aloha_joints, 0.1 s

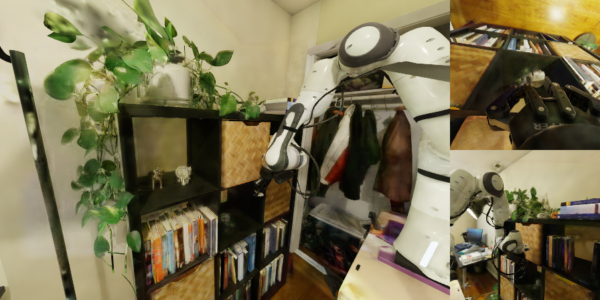R joints 11 27 0 -139 20 186 -15, 550 70 -421, 31 4 -95, -10 100 1, 34. Camera 66 683 -46, 77 -61 -19, -61 -79 2
[0.184, 0.471, 0.003, -2.422, 0.351, 3.244, -0.267, 0.39]

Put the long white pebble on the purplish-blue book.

[0.056, 0.187, 0.016, -2.524, 0.377, 2.990, -0.346, 0.00]
